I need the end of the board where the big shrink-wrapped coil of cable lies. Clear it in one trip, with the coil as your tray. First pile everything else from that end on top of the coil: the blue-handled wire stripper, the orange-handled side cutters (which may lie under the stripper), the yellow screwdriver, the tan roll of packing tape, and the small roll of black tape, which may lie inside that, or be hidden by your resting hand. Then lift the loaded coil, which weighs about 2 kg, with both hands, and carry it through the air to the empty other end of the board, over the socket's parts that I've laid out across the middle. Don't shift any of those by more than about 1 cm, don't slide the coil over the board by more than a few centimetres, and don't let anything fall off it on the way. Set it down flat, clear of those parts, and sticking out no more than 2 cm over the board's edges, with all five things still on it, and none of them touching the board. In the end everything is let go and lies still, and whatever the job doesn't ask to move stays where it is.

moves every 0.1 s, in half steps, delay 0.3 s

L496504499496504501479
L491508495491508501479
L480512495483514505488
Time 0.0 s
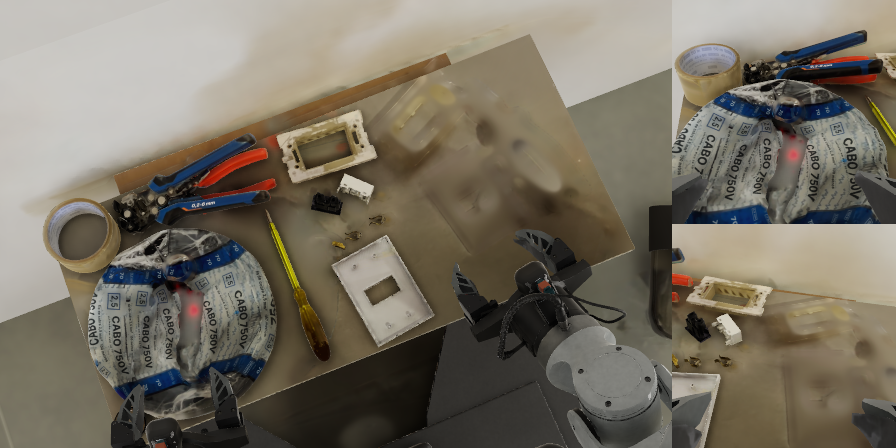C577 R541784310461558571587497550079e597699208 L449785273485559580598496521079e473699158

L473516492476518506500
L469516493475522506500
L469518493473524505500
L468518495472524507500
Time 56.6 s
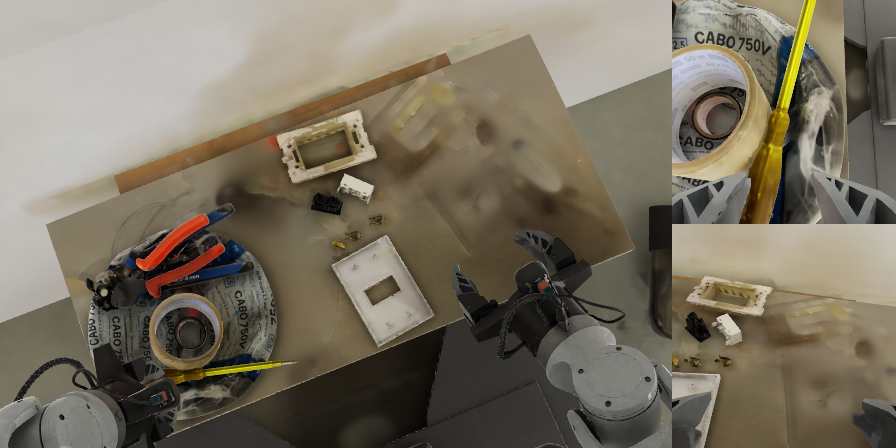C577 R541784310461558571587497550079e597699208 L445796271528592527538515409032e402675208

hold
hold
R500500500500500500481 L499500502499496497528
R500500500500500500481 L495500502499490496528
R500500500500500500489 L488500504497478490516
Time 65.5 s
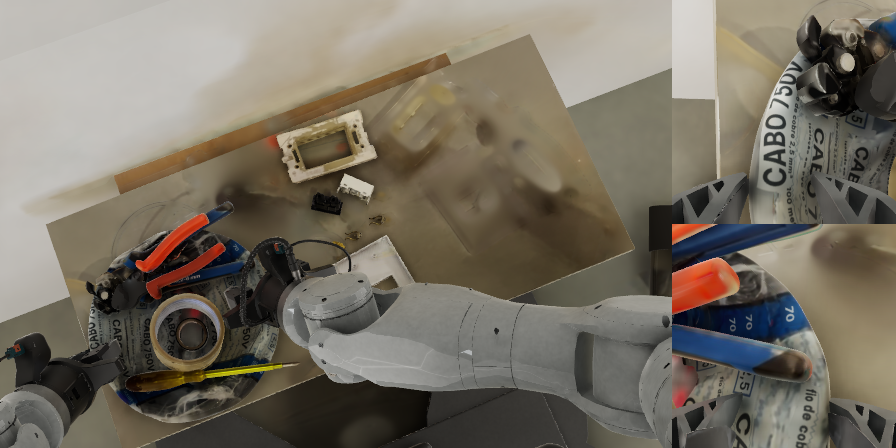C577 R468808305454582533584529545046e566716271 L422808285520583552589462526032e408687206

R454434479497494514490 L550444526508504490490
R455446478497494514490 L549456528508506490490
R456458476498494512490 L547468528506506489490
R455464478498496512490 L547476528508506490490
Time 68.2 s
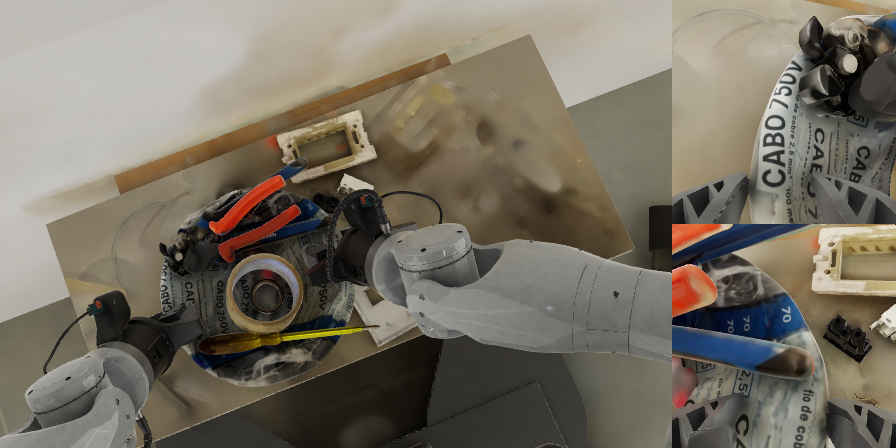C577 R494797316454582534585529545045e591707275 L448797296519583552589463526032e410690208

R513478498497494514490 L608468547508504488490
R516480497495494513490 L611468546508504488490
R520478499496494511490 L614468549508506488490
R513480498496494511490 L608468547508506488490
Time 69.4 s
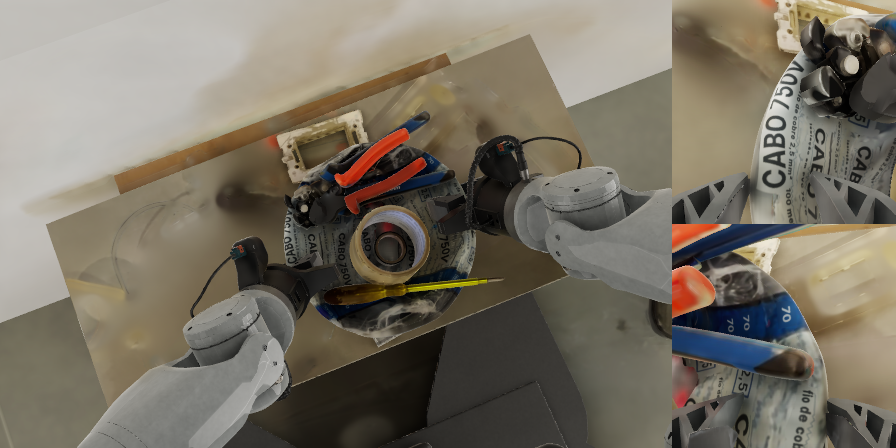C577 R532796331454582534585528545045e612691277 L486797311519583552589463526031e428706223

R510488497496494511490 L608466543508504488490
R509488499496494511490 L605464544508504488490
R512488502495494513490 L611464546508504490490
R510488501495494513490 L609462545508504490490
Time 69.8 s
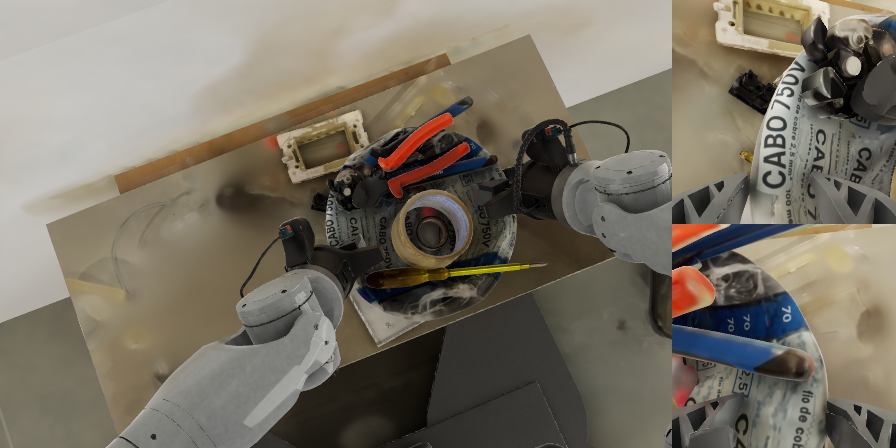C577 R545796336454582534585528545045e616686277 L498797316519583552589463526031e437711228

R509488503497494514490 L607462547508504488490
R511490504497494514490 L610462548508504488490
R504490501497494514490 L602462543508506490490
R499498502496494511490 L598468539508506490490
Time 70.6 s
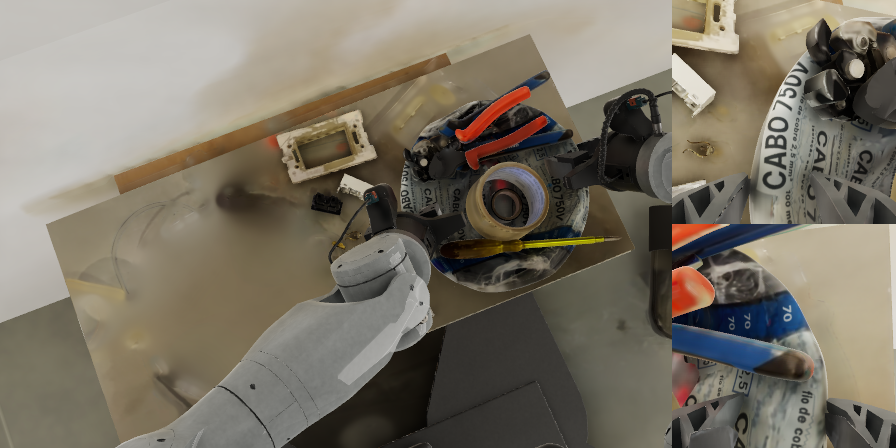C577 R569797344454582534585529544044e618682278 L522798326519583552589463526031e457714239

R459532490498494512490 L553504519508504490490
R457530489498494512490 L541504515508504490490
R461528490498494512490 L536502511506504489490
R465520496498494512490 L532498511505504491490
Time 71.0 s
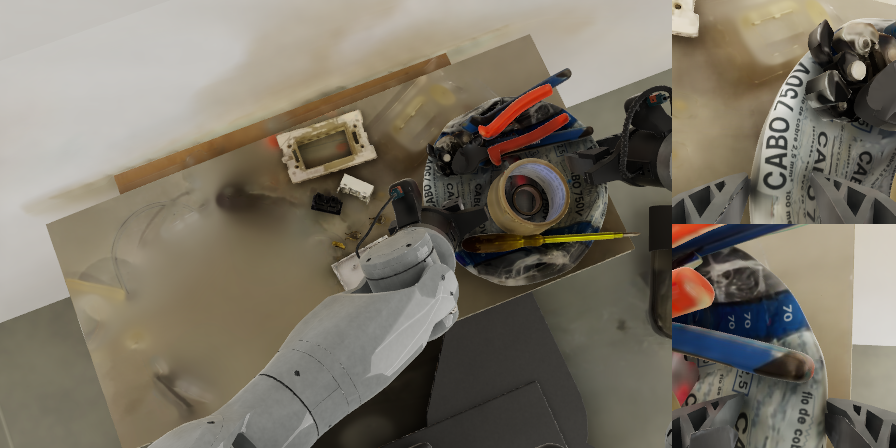C577 R575803346454582534585529544044e614686278 L528804329520583552589462526031e467713242

R471514498499494510490 L528498510507504492490
R476508502499496508490 L526492511507504492490
R478506503500496506490 L523492508505504493490
R478502501500496506490 L523490508504502495490
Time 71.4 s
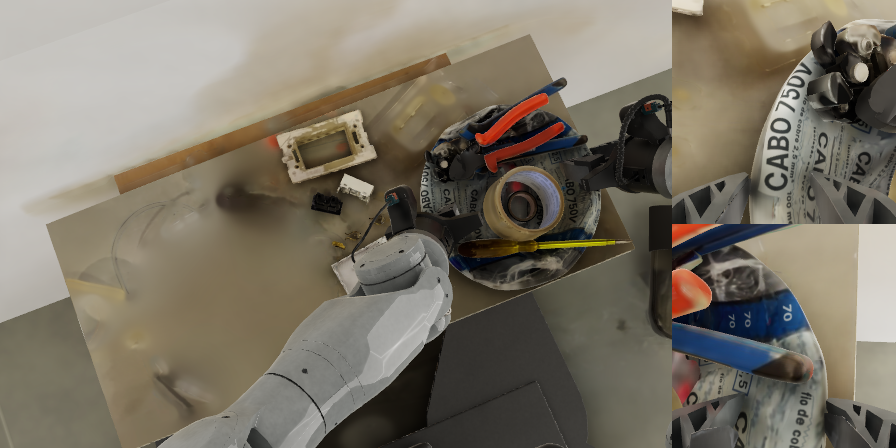C577 R575809346452581532584532545044e609692279 L527810328521582553589461525030e470713243

R480500501502496505490 L523490508504502495490
R482498502502496505521 L521488507504502495520
R483496500501496504521 L518486509504502495520
R487496502501498504517 L514488507503502497517
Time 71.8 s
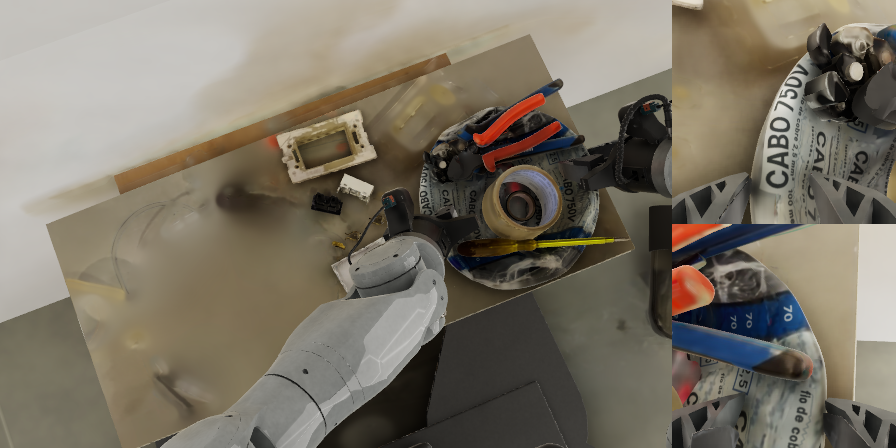C577 R575811347451581532583533545043e606694280 L527811328523581553588460524030e471713243

R501500503 L501498503
R511492500 L495490496
R516480497 L491480490
R524458492 L487460483
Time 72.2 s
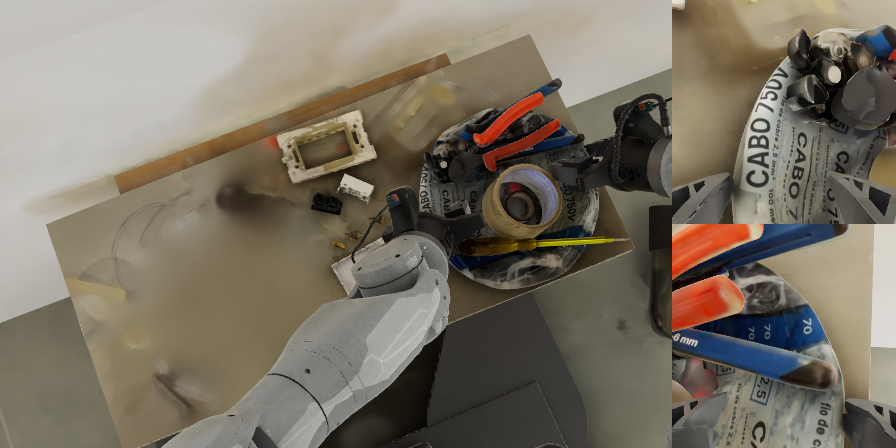C577 R573811347448579532582535546063e606694280 L529810329525580554587457523049e470713243

R527440489 L483444477
R526422492 L485424482
R523412495 L488412487
R516426497 L490428492e469506474
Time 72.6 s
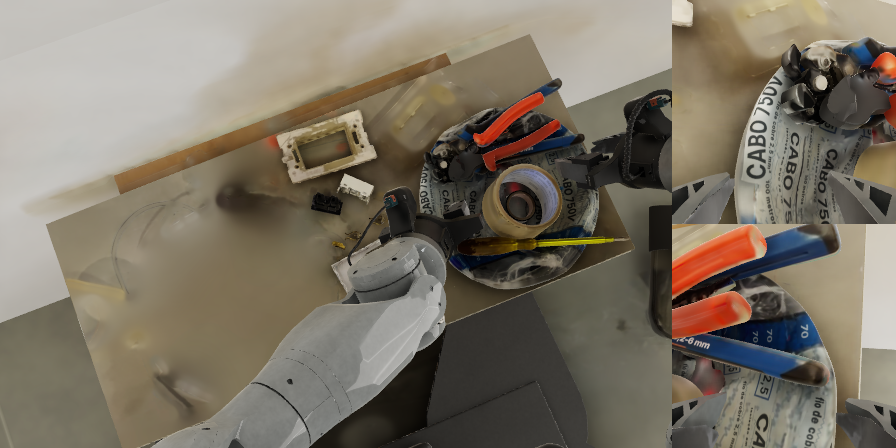C577 R575805347448579532581535547063e611690279 L528804327525580555588458523050e464714240

R511448498 L491448497e485506478
R506478496 L491480495
R505494498 L492498497
R504502495 L493506495
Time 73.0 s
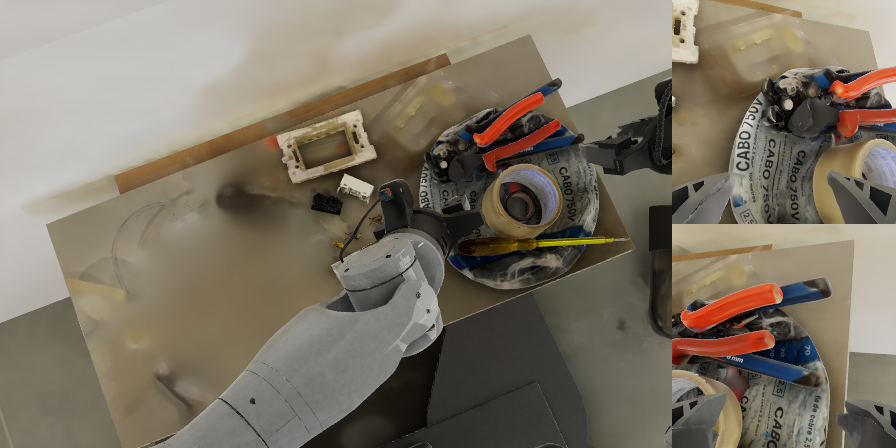C577 R578789347448579532581535547063e621677278 L526788325525580555588457522050e456715236

R503500497 L493506495
L492506497
L492508497
L492506497
L494506498
L496502499
hold
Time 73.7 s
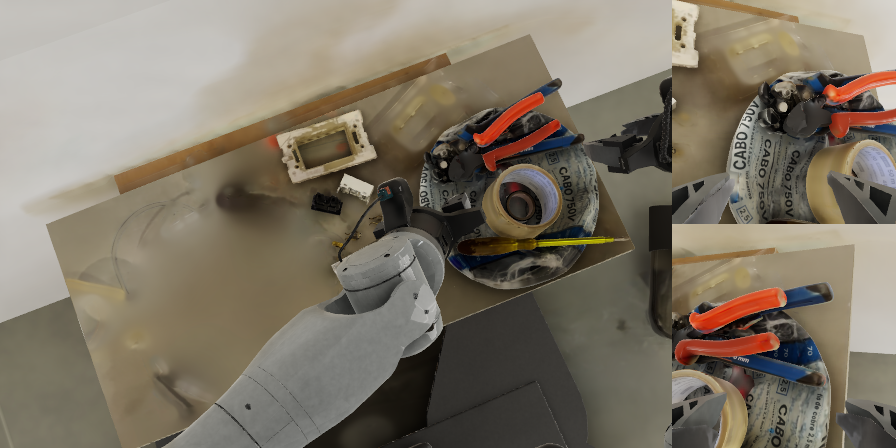C577 R579787346448579532581535547063e622674277 L526786325525580555587457522050e455715234

hold
hold
hold
hold
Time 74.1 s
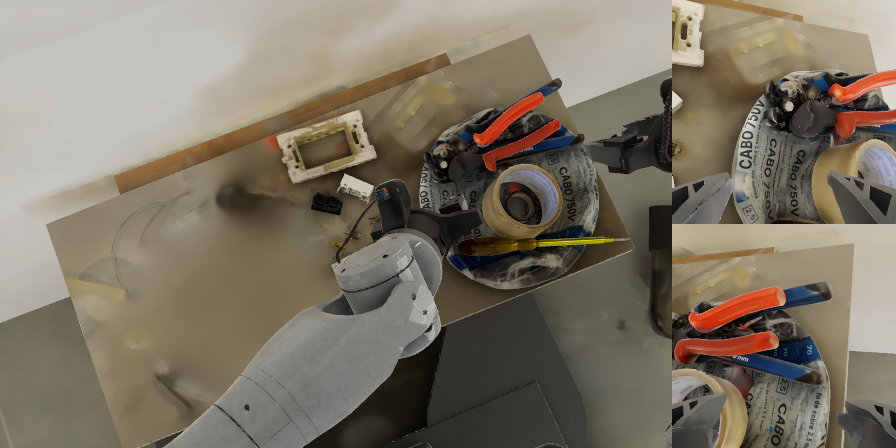C577 R579787346448579532581535547063e622674277 L525787325525580555588457523050e455715234

hold
hold
hold
hold
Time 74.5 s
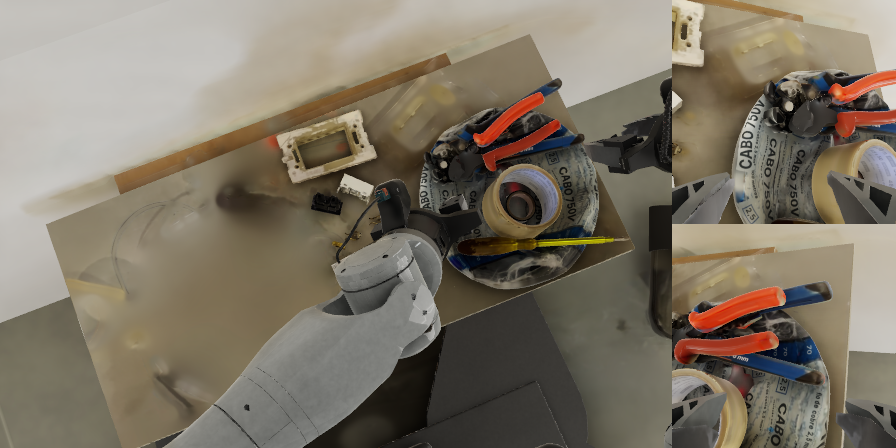C577 R579787346448579532581535547063e622674277 L525787325525580555588457523050e455715234

hold
hold
hold
hold
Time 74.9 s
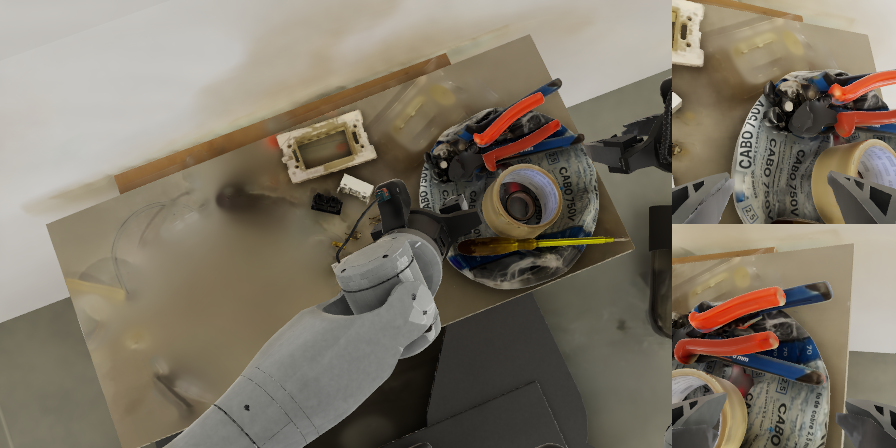C577 R579787346448579532581535547063e622674277 L525787325525580555588457523050e455715234

hold
hold
hold
hold
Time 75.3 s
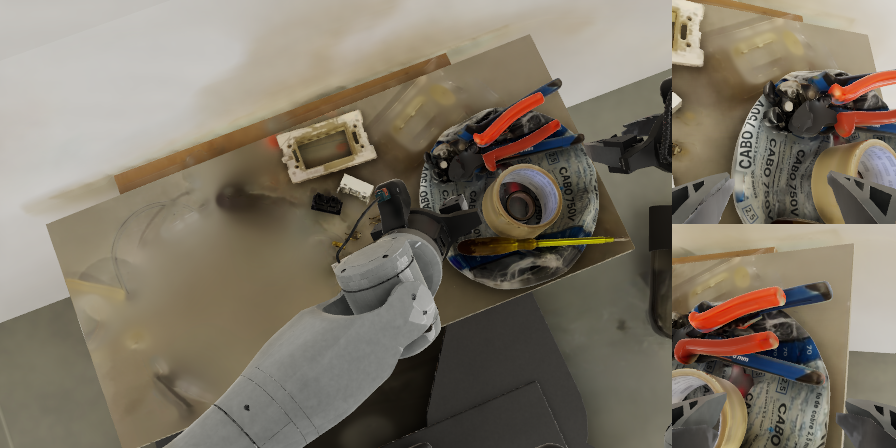C577 R579787346448579532581535547063e622674277 L525787325525580555588457523050e455715234

done
